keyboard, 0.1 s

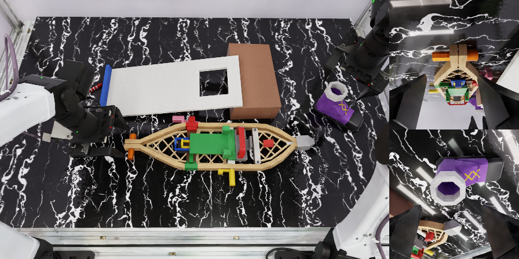R 388 597 427, 15 97 19, 80 0 -60, 85. L -178 665 300, 27 96 2, 3 -3 100, 71. Camera 724, 1 89 45, 100 -1 0

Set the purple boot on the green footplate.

-
